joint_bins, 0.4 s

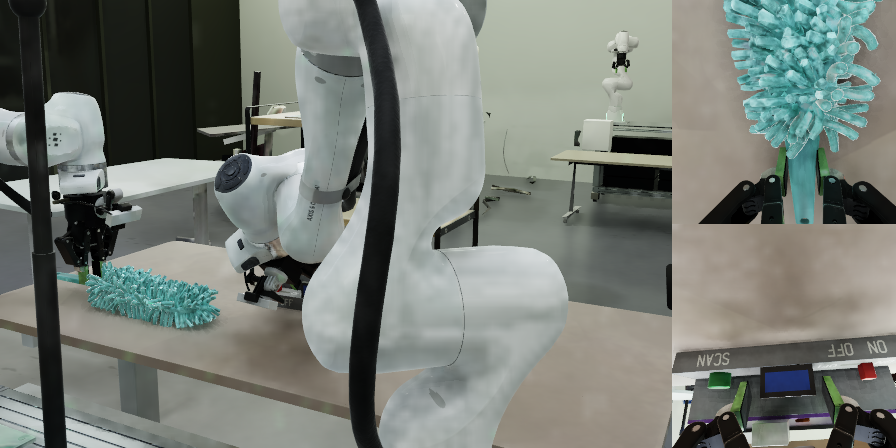R joints 46 13 1 -127 -82 148 -61, 476 7 49, 70 0 -71, -1 100 -1, 75. L joints -20 -29 27 -163 15 136 88, 341 431 43, -1 -3 -100, -100 2 1, 31. Camera -639 -652 458, 85 47 -22, 49 -87 0

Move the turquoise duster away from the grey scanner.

128 130 128 130 127 128 128 223 128 128 128 128 128 128 128 1
